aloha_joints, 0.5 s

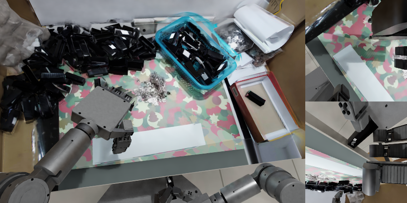R joints -101 86 -144 108 59 -63 56, 207 -32 -10, 60 19 -77, 10 -98 -16, 17, tips -60 -76 128, -63 -103 127, -35 -108 115, -6 -90 64. L joints -84 -108 -88 120 -21 -64 -135, 409 122 106, -40 1 -92, 91 -8 -40, 122, tips -62 50 146, -93 189 127, -70 212 123, -11 105 34. Camera 276 105 655, 34 -17 -92, -12 -98 13
[-1.471, -1.881, -1.532, 2.095, -0.365, -1.118, -2.365, 0.95, -0.062, 0.050, 0.146, -0.093, 0.189, 0.127, -0.070, 0.212, 0.123, -0.011, 0.105, 0.034, -1.758, 1.498, -2.514, 1.879, 1.022, -1.093, 0.971, 0.14, -0.060, -0.076, 0.128, -0.063, -0.103, 0.127, -0.035, -0.108, 0.115, -0.006, -0.090, 0.064]

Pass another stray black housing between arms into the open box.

[-1.523, -2.130, -1.625, 1.967, 0.058, -0.868, -2.535, 0.96, -0.062, 0.050, 0.146, -0.093, 0.189, 0.127, -0.069, 0.212, 0.123, -0.011, 0.105, 0.033, -1.758, 1.498, -2.514, 1.879, 1.022, -1.093, 0.971, 0.13, -0.059, -0.076, 0.128, -0.063, -0.102, 0.126, -0.035, -0.107, 0.115, -0.006, -0.090, 0.064]
